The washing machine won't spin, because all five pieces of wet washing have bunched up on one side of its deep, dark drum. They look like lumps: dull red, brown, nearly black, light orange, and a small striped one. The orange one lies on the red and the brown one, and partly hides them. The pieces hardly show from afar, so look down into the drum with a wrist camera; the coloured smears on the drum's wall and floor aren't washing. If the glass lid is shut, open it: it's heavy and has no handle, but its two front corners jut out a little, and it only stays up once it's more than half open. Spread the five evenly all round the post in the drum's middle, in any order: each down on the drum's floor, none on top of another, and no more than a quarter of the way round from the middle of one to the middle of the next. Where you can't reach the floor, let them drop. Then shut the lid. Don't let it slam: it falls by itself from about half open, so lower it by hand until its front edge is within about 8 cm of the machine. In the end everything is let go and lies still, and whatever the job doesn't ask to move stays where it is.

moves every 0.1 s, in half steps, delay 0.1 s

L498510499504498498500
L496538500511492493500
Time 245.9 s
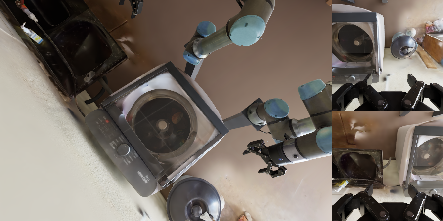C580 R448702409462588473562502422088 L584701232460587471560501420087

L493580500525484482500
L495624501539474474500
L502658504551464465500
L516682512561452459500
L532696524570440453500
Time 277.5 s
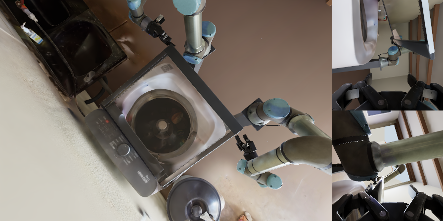C580 R508740389573492432477404486088 L609786268457496590513401501088

R493478496502500497500
R493478496502500497500
R492480493
R500500500500500500500
R500500500
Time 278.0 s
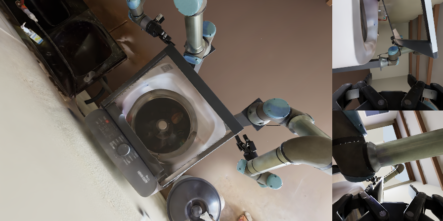C580 R507737388573491433475404486088 L609786268457496590513401501088

R507524504
R503514502
R500510500
hold
hold
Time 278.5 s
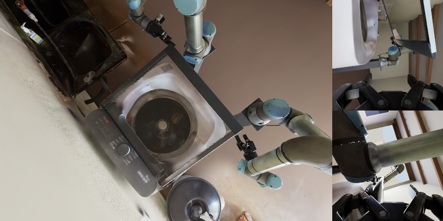C580 R508739389573491433475404486088 L609786268457496590513401501088

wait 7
R499502502496500502500
R498506503494502506500
R498510503491502507500
R498510503493502508500
R499504502495502504500
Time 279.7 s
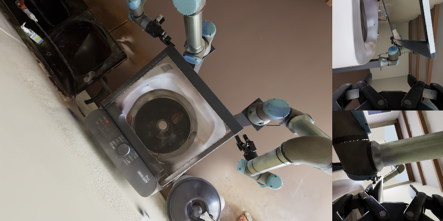C580 R507740389573491432478403489088 L609786268457496590513401501088

hold
R500496500
R500494500
R501492498
R500490500501500498500
R498490499
R498488499
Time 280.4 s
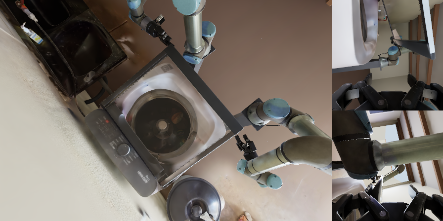C580 R507740389573491432479403490088 L609786268457496590513401501088

R499488497501500498500
R499486497
R498484496502500497500
R498484496
R498484496
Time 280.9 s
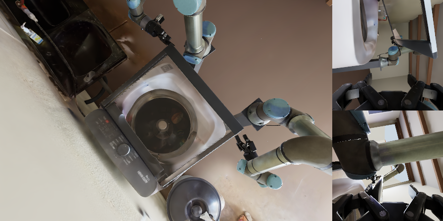C580 R507739389573491432478403489088 L609786268457496590513401501088

R498484496502500497500
R498480496
R496480495
R496478495500500496500
R496480495
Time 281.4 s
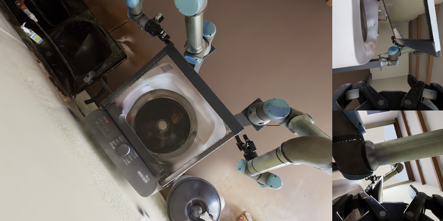C580 R506735388573491432477404488088 L609786268457496590513401501088

R496478495503502495500
R496478495
R494476494503500495500
R494476494
R494476494503500495500
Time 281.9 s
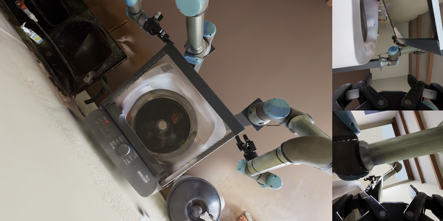C580 R505732387573490432474404486088 L609786268457496590513401501088

R494476494
R494476494503502495500
R494474494
R494474494503500495500
R494474494
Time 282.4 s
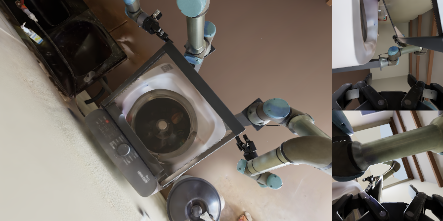C580 R504728386572489431471405484088 L609786268457496590513401501088

R494476494503500495500
R494476494
R492474493503500495500
R492474493503500495500
R492476493503500495500
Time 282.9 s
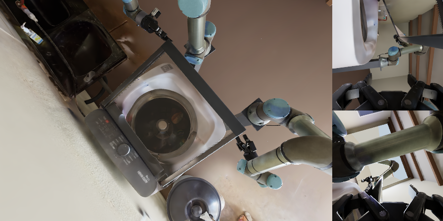C580 R502723385572489432469407482088 L609786268457496590513401501088

R492476493503502495500
R492476493
R493474491503502495500
R493476491
R493474491505500496500
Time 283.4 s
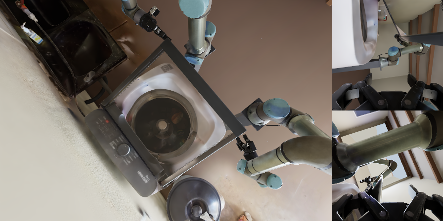C580 R500719384571488431466408480088 L609786268457496590513401501088

R492474493
R491474492503500495500
R492476493
R491476492503500495500
R491476492503500495500
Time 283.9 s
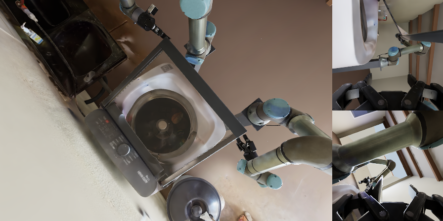C580 R498714383571488431464409478088 L609786268457496590513401501088

R491476492503500495500
R491476492503502495500
R491476492503502495500
R491476492503500495500
R492476490503500495500
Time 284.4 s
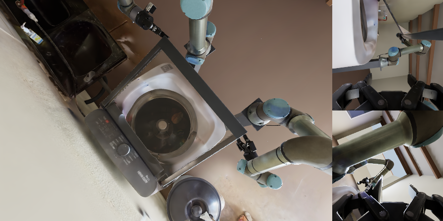C580 R496709381571487430460411476088 L609786268457496590513401501088

R491476492503500495500
R489476491503500495500
R489476491503500495500
R489476491503500495500
R489476491503502495500
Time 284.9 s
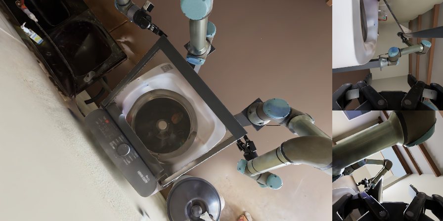C580 R494705379571487430458413473088 L609786268457496590513401501088

R490476489
R489476491503500495500
R489476491503500495500
R487476490504500493500
R488476488503500495500
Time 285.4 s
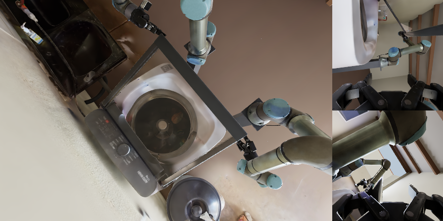C580 R492700377570487430455415471088 L609786268457496590513401501088

R488476488503500495500
R488476488503502495500
R487476490504502493500
R487476487504500493500
R487476487503500495500
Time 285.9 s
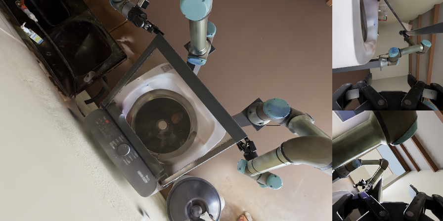C580 R489695375569486429452418469088 L609786268457496590513401501088

R487476487503500495500
R485476489503502495500
R487476487504500493500
R487476487503500495500
R485476486503500495500
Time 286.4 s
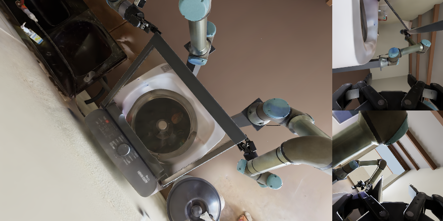C580 R486690372569486429449421466088 L609786268457496590513401501088

R491484492
R496492495
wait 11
R498496499
R498496496
R498494496
R498494496501502498500
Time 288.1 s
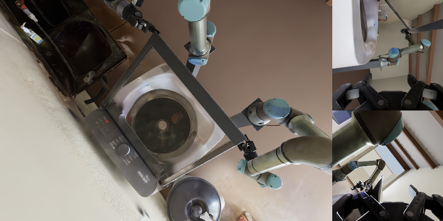C580 R484688371569485429448421466088 L609786268457496590513401501088

R498494496
R496492495502500497500
R496492495
R496492495
R496492495
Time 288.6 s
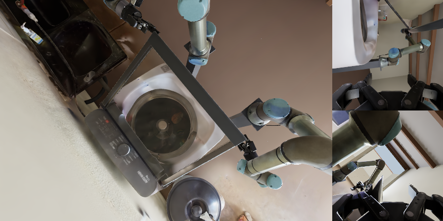C580 R484688371569485429448422465088 L609786268457496590513401501088

R494490494502502497500
R494488494
R494488494
R492488493
R492488493500500496500
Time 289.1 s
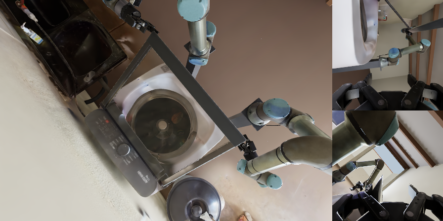C580 R482686370568485429447423465088 L609786268457496590513401501088

R492488493
R491488492503500495500
R491486492
R491486492
R491486492502502497500
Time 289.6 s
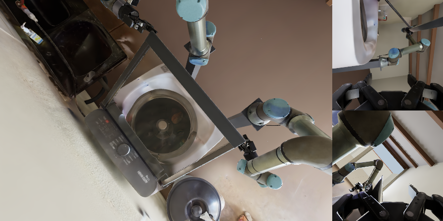C580 R481684369568485429445425463088 L609786268457496590513401501088

R489484491
R487484490503502495500
R487484490503500495500
R487484490503500495500
R487482490503500495500
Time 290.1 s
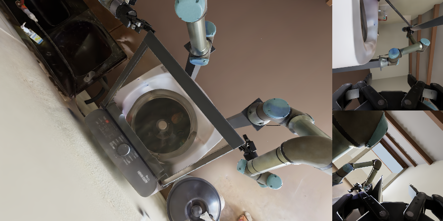C580 R478681367568484428443427462088 L609786268457496590513401501088

R485482489
R485482489503500495500
R487482487503500495500
R485482486504500493500
R483482485503502495500
